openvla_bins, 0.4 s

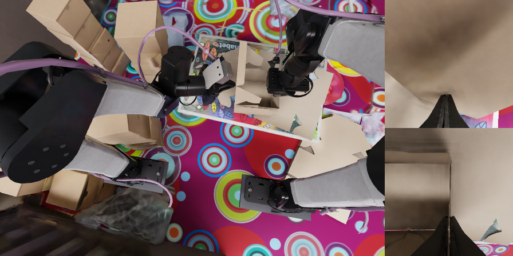R 271 -112 517, 13 23 96, 98 10 -16, 2. L 115 -130 483, 95 -10 28, 17 95 -24, 0. Camera 756, -8 -20 -98

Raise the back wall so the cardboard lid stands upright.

128 128 128 128 128 128 0 128 128 128 129 128 127 0
